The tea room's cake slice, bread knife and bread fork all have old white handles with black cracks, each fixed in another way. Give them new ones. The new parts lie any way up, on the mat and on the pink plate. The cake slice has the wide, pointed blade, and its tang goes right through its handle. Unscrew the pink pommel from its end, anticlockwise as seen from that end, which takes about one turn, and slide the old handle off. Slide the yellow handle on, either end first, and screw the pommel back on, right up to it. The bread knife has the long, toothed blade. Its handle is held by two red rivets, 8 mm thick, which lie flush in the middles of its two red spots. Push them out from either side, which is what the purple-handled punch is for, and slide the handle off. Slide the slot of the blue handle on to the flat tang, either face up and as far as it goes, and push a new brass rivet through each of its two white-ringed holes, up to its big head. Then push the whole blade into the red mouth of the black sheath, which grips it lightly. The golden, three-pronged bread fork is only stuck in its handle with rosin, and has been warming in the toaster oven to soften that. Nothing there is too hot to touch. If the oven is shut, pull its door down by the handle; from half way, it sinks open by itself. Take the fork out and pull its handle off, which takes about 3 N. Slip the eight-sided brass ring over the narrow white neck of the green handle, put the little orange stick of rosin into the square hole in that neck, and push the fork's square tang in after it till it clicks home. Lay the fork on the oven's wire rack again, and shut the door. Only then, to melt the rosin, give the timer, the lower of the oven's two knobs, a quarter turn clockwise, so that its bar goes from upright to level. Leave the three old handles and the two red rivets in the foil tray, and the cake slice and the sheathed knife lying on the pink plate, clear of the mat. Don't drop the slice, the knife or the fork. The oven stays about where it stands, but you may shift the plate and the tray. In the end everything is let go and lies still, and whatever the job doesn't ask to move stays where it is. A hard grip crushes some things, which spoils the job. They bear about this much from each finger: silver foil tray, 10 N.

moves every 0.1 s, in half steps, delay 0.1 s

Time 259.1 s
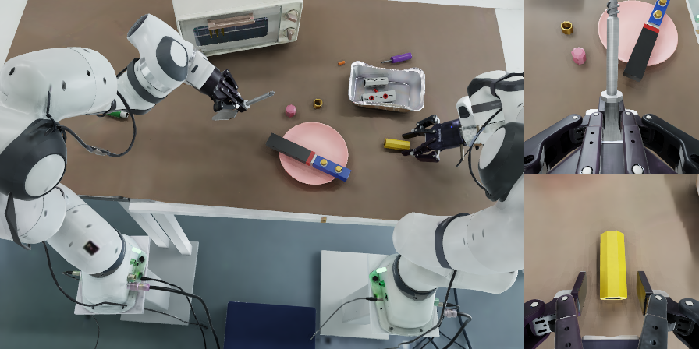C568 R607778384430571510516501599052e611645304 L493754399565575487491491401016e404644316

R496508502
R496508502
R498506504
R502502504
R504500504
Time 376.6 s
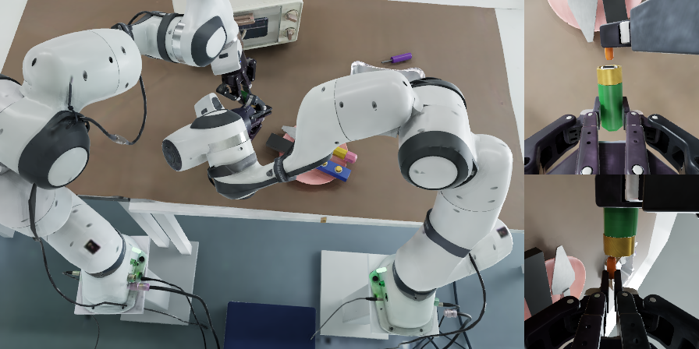C568 R509745393558552563513418556007e574659330 L494751403524596484438502422026e412646323

R498488502
R500492500
R500496500
hold
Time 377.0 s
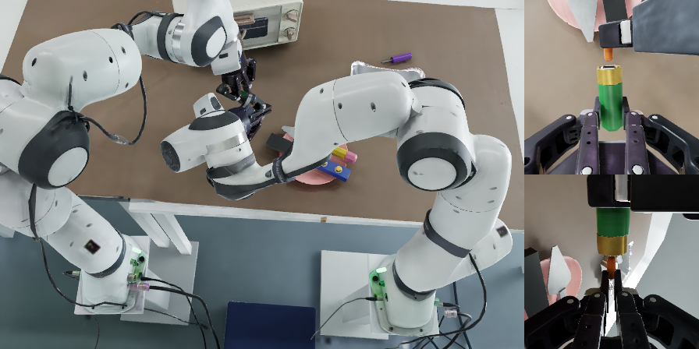C568 R508743393559550564512417555007e574659329 L494751403524596484438502422026e412646323

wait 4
R498500500
R494502502502500504493
R496502502
R496502500
R496504500
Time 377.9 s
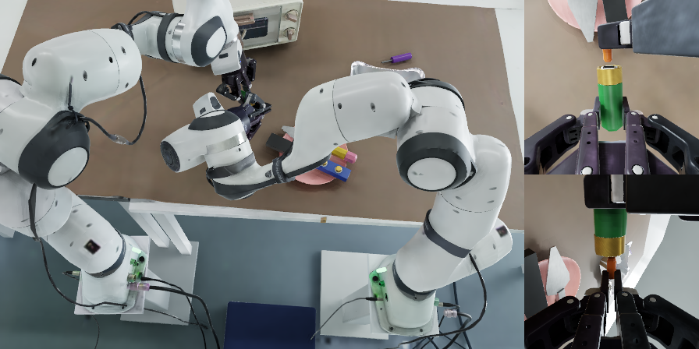C568 R508743394559550564512417554007e574659329 L494751403524596484438502422026e412646323

R496504500
R496504500
R496504500
R496504500
R496504500
R498504500
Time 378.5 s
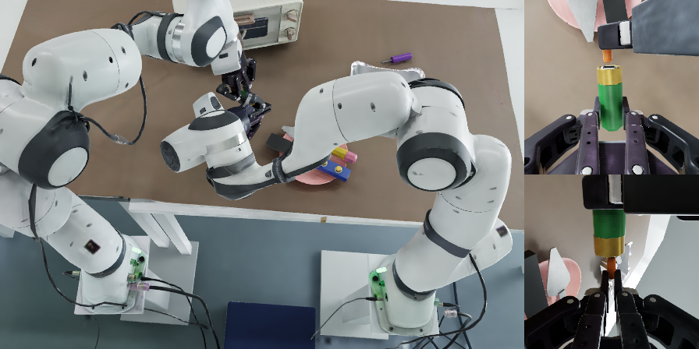C568 R508743394558550564513417554007e574659329 L494751403524596484438502422026e412646323

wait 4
R500502500
R498502502
R496504502
R494504504
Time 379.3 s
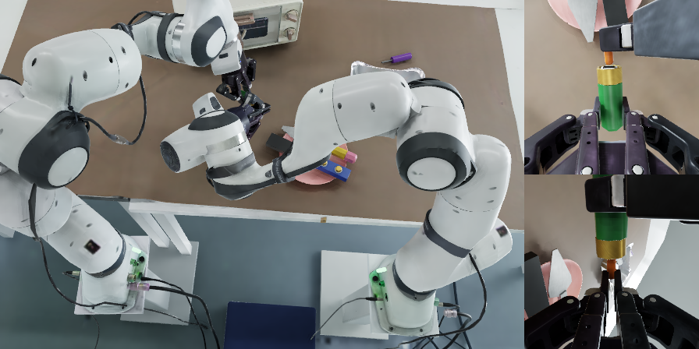C568 R508743394558550564513417554007e574659330 L494751403524596484438502422026e412646323

R490504505
R488502507
R485502509
R485502509
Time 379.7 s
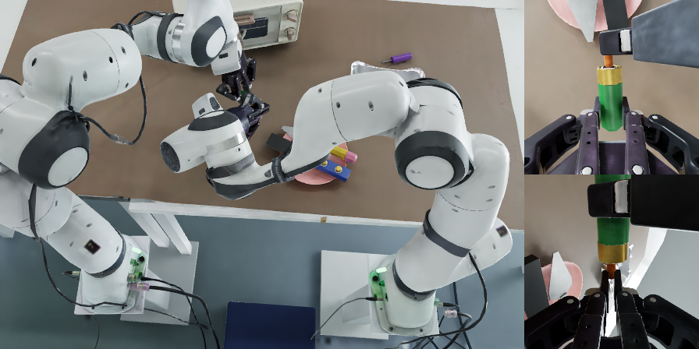C568 R507744394557550565513417554007e573660331 L494751403524596484438502422026e412646323

R483502509
R486502505
R490502505
R496500500
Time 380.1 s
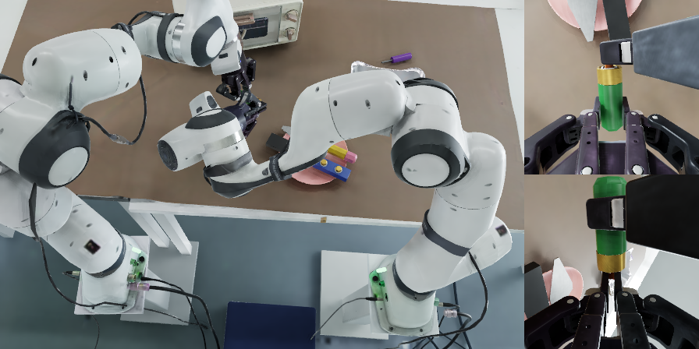C568 R505745396557551565513417554007e572661331 L494751403524596483438502422026e412646323

hold
hold
hold
hold
